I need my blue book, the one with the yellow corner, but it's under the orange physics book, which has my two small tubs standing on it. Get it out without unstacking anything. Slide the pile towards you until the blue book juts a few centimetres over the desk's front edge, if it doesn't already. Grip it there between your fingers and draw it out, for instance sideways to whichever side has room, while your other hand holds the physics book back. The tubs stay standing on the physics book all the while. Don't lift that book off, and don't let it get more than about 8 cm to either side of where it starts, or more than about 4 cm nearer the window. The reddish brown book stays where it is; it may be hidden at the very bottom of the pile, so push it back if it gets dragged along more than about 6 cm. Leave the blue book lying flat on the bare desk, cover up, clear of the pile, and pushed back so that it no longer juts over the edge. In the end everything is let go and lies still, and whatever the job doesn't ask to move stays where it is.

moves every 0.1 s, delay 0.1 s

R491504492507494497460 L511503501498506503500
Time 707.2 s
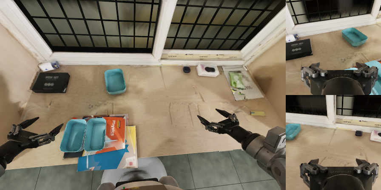C562 R580621296472557577594503533102e586581149 L416622284518559579597501477102e422572136

R481507484514487494460 L522505503495513505500
R471518469518481492460e494462475 L536508504492520507500e441484522
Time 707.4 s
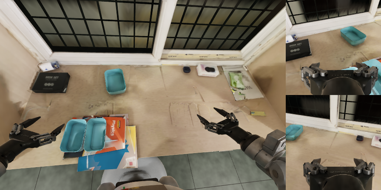C562 R578621295468551580592495539082e585579147 L418623284521561576596503472102e418571137

R466521464523477489460e501465481 L541509505492524509500e428480535
R462526459525475488469 L545510504491525510500
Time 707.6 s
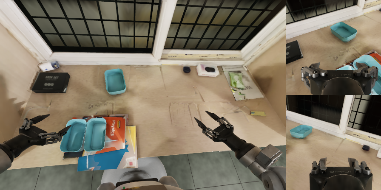C562 R571622290460540582584481551055e583573143 L426624285528567569590506457102e405568143

R462525459525475489481 L544511504491525510500
R463524461525476489494e507506505 L546509505491526510500e420461585
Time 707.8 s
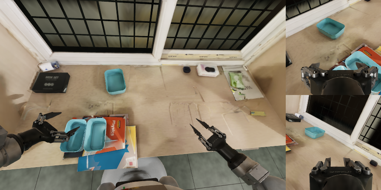C562 R563626282447529580570462560033e583570141 L435627286535573558580509441102e390564154

R465521465525476489500e632446552 L543510505491525510500e419433611
R464520465525475490500 L540513503490525512500
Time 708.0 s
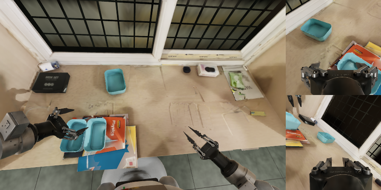C562 R557630276438520576558446561030e588569143 L445628287540579547567510427102e374555173

R450520450530467487500e645455597 L539514503490525511500
R439521435536460486500e601483585 L535513505491526512500
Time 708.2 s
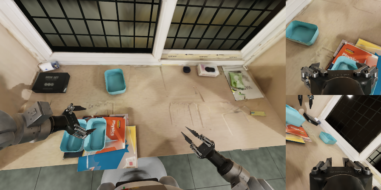C562 R554633275434517573549436559030e605564150 L455630287541585534553508415102e364536201

R435519426540455485500e566503572 L535515505491526513500e548409646
R439518428541454485500e544515563 L537515506492526512500e563443620
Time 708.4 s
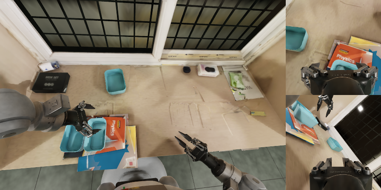C562 R546637269424513564533423554030e618562160 L462633287539590520536505407102e368515231

R445518434541455485500e533519558 L532515505492524511500
R448525445535464489500e517528547 L532524499493514511500
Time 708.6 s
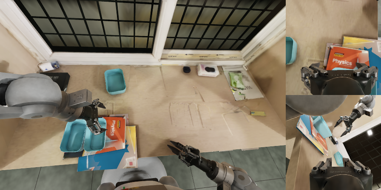C562 R536640259412509546512410541030e625565169 L469636287534594507518501402102e381505255

R451531458526476494500e500535532 L537532498496506512500
R453538474516489500500 L536540488495504512500e575512563
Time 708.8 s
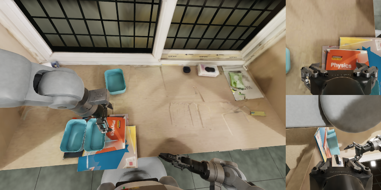C562 R526646248404507526498402519030e627570177 L476641287526597501510498401102e394504269

R451542482512494503500 L533541488496504512500e582514554
R461536489509496504500 L522533493497503510500
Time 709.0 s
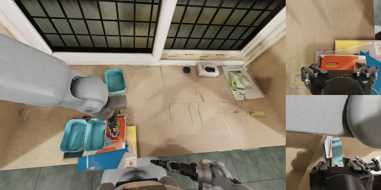C562 R516653243402504519497400508030e623579180 L483649284518598496508495400102e409507281

R473526494506498503500e480530512 L516523495498502507500
R488515498e492513508 L508511501500501504500e528501510
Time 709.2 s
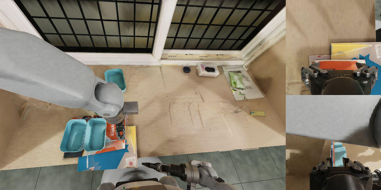C562 R509660240401500517500400502030e617588181 L487656282511599494506493400102e420510288

R496505498 L504503501e517494504
L498500504
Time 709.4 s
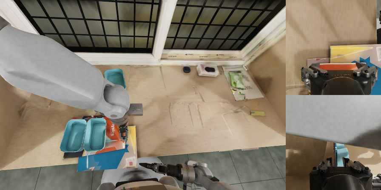C562 R507662240401500517501400501030e615590183 L489657281509599493505493400102e425511290

L499500502
L500500500
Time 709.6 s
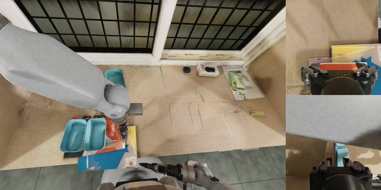C562 R507662240401500517501400501030e615590183 L489657282508599494505493400102e426510290

hold
R496501500 L501503500
R492501501 L503507499
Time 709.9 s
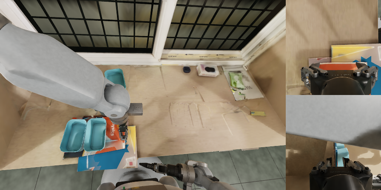C562 R507662240401500517500400500030e615590183 L489657282508599493505493400102e426511290

R487500502500501500500 L504510499e517498504
R485500503 L503510499e519497504
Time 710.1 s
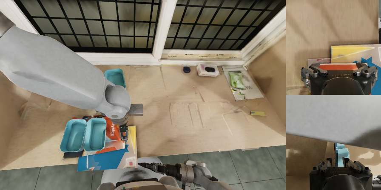C562 R505663240401500517500400500030e614591183 L490659281509599493505493400102e428511291

R483498503 L500510502
R483498503 L500511501
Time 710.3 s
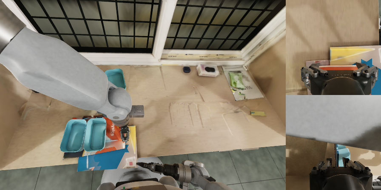C562 R502663241402500518500400500030e613592182 L490661281509599493505493400102e431511292

R482498503 L501510500
R482498503 L500508501
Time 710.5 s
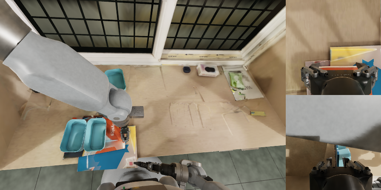C562 R499663241402500518500400500030e611594182 L490663281508599493505493400102e432513292

R486498502 L500506502
R490498501 L500505501
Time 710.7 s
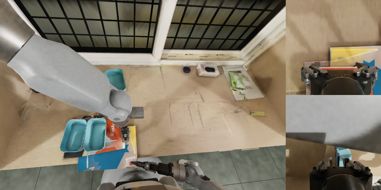C562 R496663242402500518500400500030e610595182 L490664281508599493505493400102e433514292

R495499500 L500503502
R498499500 L500502502
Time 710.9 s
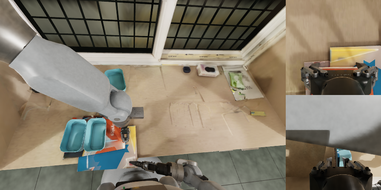C562 R494663242402500518500400500030e609595182 L490665281508599493506493400102e433514293

L500502502
L500502502
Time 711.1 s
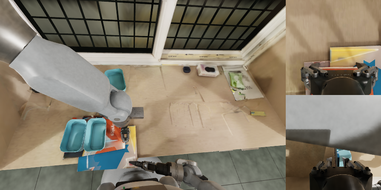C562 R494662242402500518500400500030e609595182 L490665281508599493505493400102e433514293

L500502502
L500502502
L500502502
L500502502
R499499500500500500469 L500502502501499500500
R499499500500500500469 L500502502
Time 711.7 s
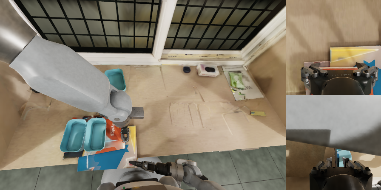C562 R494662242402500517500400500024e609596182 L490665281508599493506493400102e433514293

R500500500500500500481 L500502502
R500500500500501500495 L500502501
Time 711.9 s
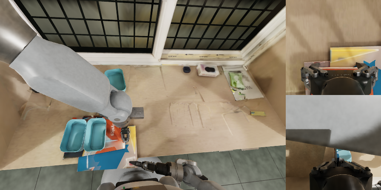C562 R494662242402500517500400500005e609596182 L490665281508599494506493400102e433514293

R506500501500501500495 L500502501
R513500501500501500495 L500502502
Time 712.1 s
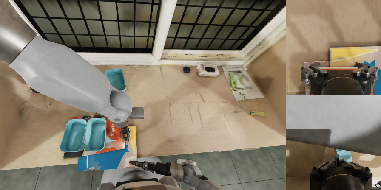C562 R494662242402500518500400500005e609595182 L490665281508599494506493400102e433514293

R529500502500502500495 L500502502
R542500504 L499502501
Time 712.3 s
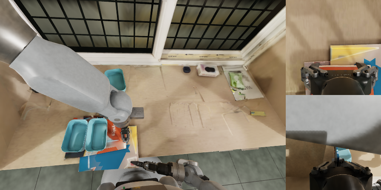C562 R497662242402500518500400500005e610594182 L491665281508599494506493400102e433514293

R548500505500503499495 L499502501
R548500506500504499495 L499502501e504498500
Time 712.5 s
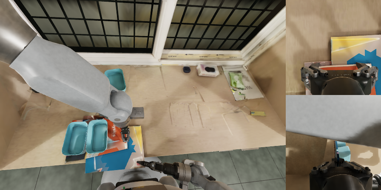C562 R505662243402500519500400500005e614591182 L491665281509599494506493400102e433514293

R547500504500504500495 L498502501e504498500
R547501504500503500495 L498502501
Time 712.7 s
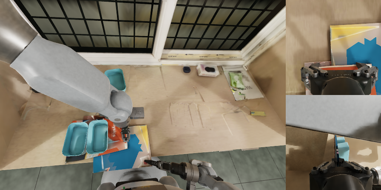C562 R514662244402500521500400500005e618588183 L491665281509599494506493400102e433514293

R547501504500503500495e518484508 L497502501
R547500505500504499495e518484508 L497502500
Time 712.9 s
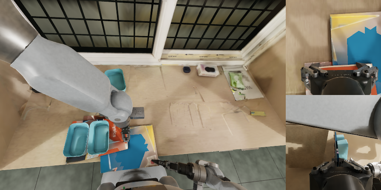C562 R523662244403500523500400500005e621585184 L491665281509599494506493400102e434514293

R547500503500504499495 L496502500
R547501503500505499495 L496502500
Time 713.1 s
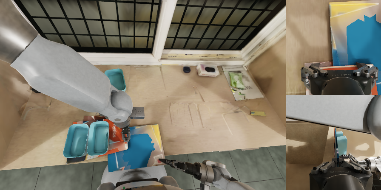C562 R532662245403500525500400500005e624582185 L491665281509599494506493400102e434514293

R547501504500505499495 L496502500
R547501504500505499495 L496502500
